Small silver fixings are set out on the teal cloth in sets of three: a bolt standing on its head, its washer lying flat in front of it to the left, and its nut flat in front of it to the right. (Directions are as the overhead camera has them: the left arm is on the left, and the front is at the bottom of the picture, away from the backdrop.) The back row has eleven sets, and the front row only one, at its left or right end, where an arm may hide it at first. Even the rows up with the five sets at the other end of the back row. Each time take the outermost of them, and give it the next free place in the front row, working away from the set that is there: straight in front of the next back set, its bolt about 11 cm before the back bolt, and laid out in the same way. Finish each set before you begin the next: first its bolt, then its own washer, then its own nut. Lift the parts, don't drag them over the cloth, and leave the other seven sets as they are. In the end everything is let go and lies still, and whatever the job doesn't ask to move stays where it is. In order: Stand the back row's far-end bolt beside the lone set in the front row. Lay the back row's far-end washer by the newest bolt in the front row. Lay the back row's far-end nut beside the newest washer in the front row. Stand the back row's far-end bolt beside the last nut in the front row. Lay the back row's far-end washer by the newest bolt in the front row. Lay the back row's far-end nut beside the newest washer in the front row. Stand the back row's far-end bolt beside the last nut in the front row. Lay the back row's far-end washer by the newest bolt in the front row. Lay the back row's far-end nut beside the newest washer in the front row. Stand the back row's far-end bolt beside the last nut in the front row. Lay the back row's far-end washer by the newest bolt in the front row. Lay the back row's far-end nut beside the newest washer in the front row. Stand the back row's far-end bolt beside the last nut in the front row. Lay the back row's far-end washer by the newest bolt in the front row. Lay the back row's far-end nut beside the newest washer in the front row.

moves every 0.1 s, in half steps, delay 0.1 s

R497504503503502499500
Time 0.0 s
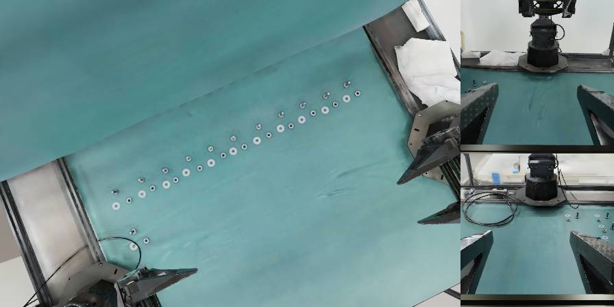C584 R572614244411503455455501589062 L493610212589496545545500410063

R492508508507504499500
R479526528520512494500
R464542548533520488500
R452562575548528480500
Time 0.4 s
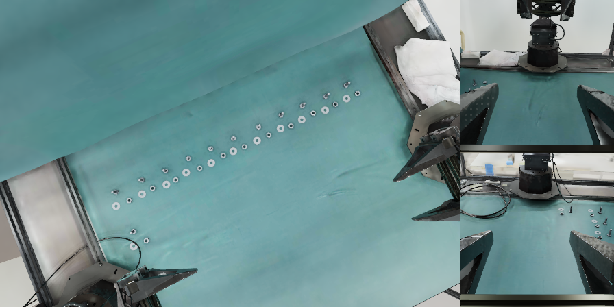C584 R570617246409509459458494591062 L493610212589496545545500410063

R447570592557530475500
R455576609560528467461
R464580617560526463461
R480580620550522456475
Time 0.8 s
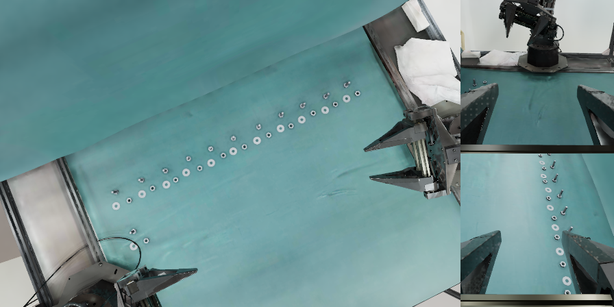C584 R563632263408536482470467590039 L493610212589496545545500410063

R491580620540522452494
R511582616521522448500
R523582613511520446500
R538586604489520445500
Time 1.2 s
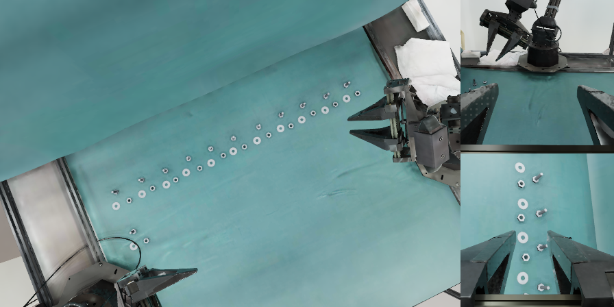C584 R564650286427568506465455582024 L493610212589496545545500410063

R546590594472520444500
R542582579450514461500
R532570566435510478500
R519550567436508507500
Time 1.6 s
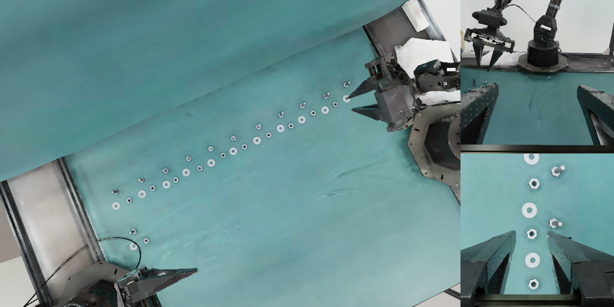C584 R572665299449586496460480589024 L493610212589496545545500410063

R509534569445504526500
R509522569463500534500
R513518565477496533500
R513512545488496528500
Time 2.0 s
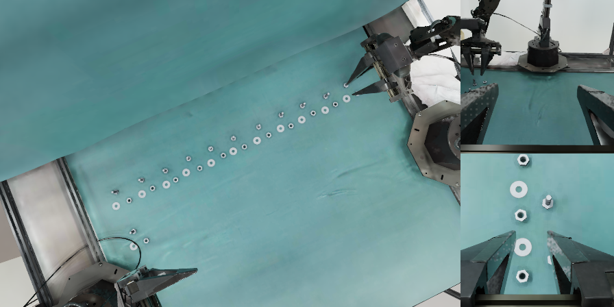C584 R576674311441576472459502591024 L493610212589496545545500410063

R512506533494498519500
R507500518497498512500
R502496510499500508500
R498492506499500506500
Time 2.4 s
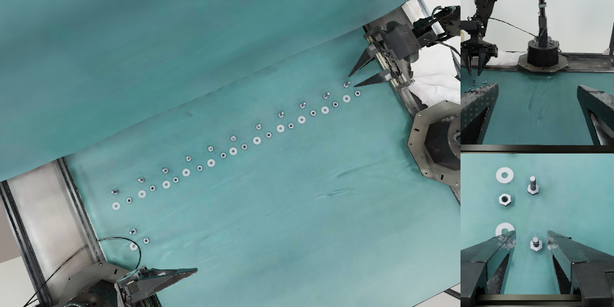C584 R578676316435569467457502590024 L493610212589496545545500410063

R497490503
R497488503
R497490503
R498490504
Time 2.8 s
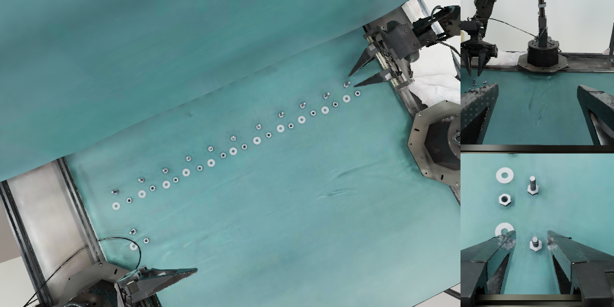C584 R578676316435568467456502590024 L493610212589496545545500410063

R498492504
R498492504
R497494501
R499496502
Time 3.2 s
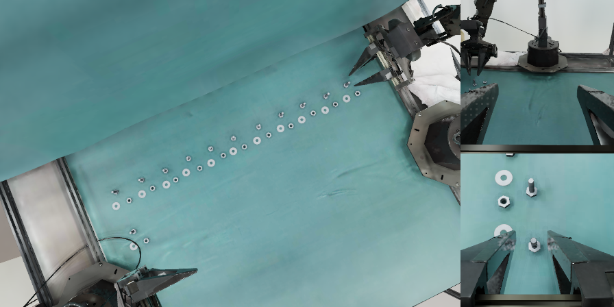C584 R578676316434567467457502590024 L493610212589496545545500410063

hold
hold
hold
R498512499
R496524498
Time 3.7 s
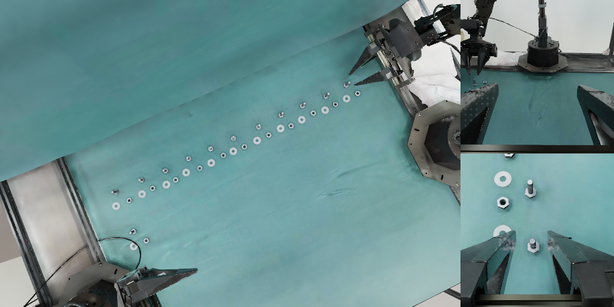C584 R578675316433567467457501590024 L493610212589496545545500410063

R496536498
R497544497
R498542495
R499538493
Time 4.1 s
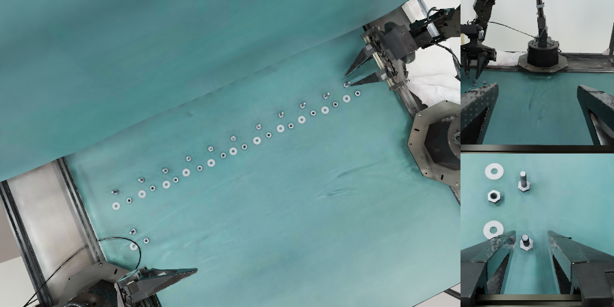C584 R577680317433567468457499590024 L493610212589496545545500410063

R500526491
R500518489
R500512489
R501510487
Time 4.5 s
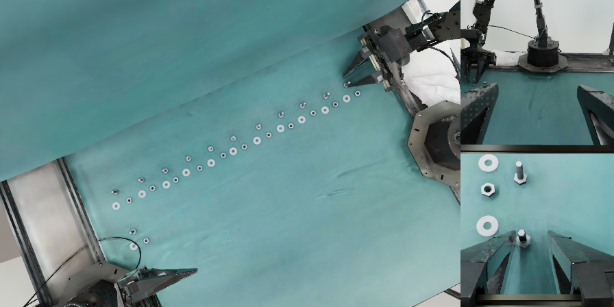C584 R577683318432567469458500591024 L493610212589496545545500410063

R501508487
R501508487
R501508487
R501508487
R501506487498498499476
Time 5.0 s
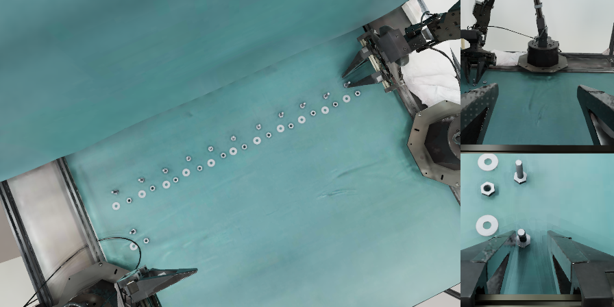C584 R577684318433567469458500591024 L493610212589496545545500410063

R501502492500498500476
R500502496500500500489
hold
hold
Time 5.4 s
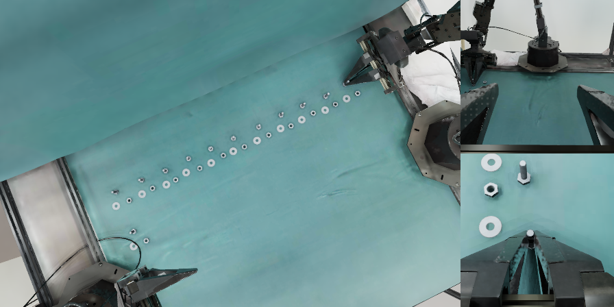C584 R577684317433567468457500590003 L493610212589496545545500410063

hold
R501492498
R501482498
R500464500
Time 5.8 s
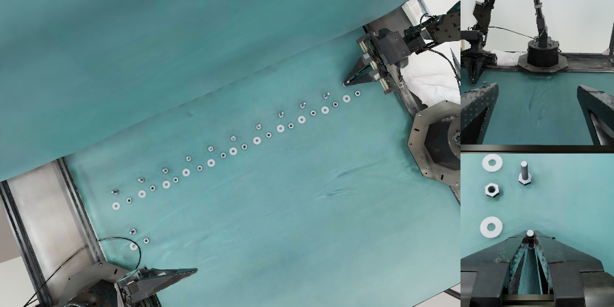C584 R577684316433567468457500590003 L493610212589496545545500410063

R498448499
R498444504
R498448506
R498464506
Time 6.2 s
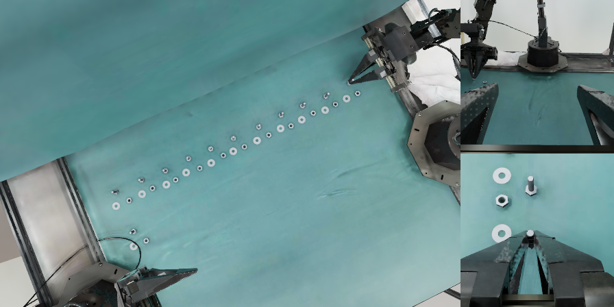C584 R577677315434567467457502590003 L493610212589496545545500410063

R497474507
R496484509
R495488511
R494488513
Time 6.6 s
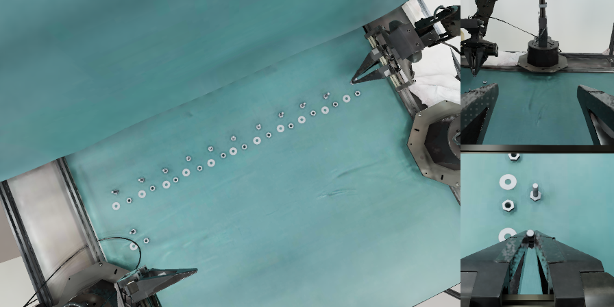C584 R578675315434567466456502590003 L493610212589496545545500410063

R495490511
R495490511
R494488513
R495490511
R498494506
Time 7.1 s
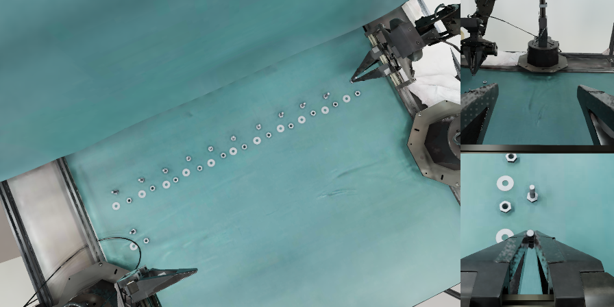C584 R577674316434567467456501590003 L493610212589496545545500410063

R500498504
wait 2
R492500499501502498498
R488500493500502496498
R458500471505502489498
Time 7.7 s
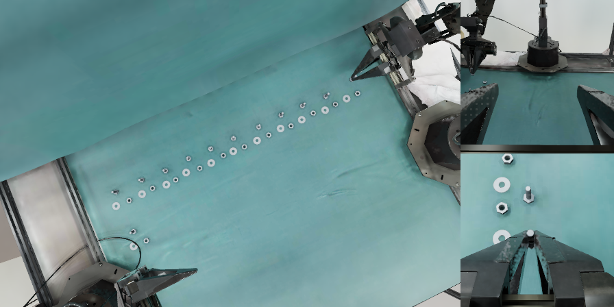C584 R577673316433567468457501591003 L493610212589496545545500410063

R433500449507502483498
R403500423514500473498
R387500409516500468498
R375496406519500471498
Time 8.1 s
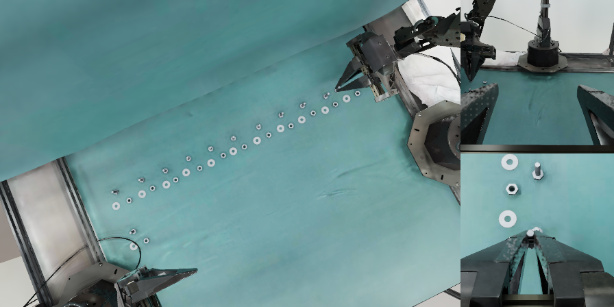C584 R564673307442577473461504592003 L493610212589496545545500410063

R372492407518498479498
R370490413512500492498
R368492412509500500498
R368492412504502506498
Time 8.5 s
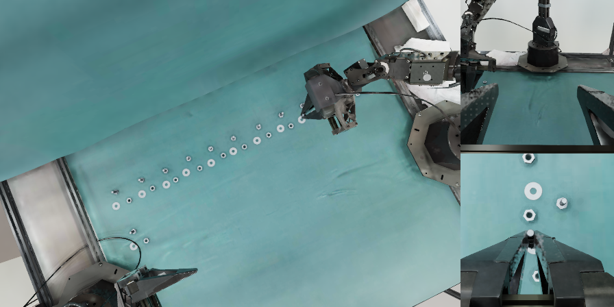C584 R542672290452585479464503593003 L493610212589496545545500410063

R366490411502502510498
R364488410501502513498
R364488410500502515498
R363488408501502518498
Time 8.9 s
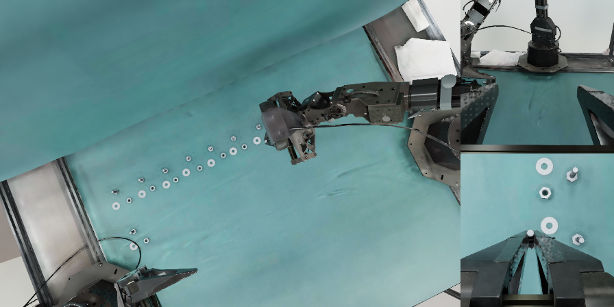C584 R520671274448583479467503594003 L493610212589496545545500410063

R363488408500502520498
R360482406499502523498
R362484407499502523498
R360478406500502524498
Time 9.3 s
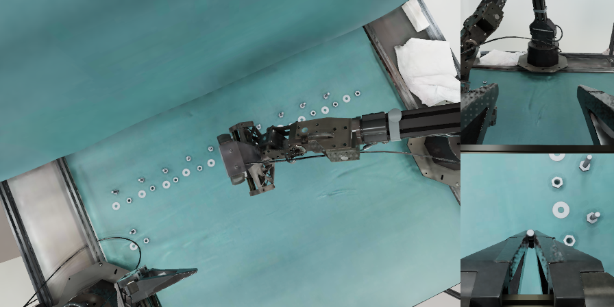C584 R497670258441578479470503595003 L493610212589496545545500410063

R361474404500502526498
R361470403499502522498
R362468405501502518498
R386474420503502512498
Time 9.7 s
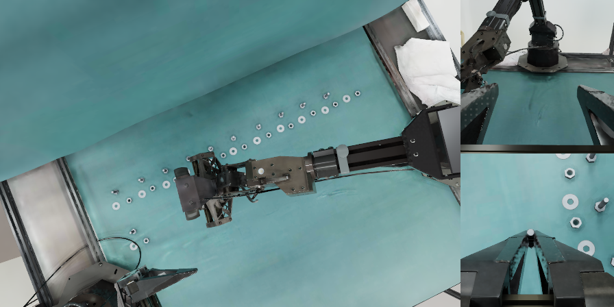C584 R474670242433572480474503597003 L493610212589496545545500410063

R406476435504500511498
R434480456502500510498
R453484473502500510498
R471482487502500510498
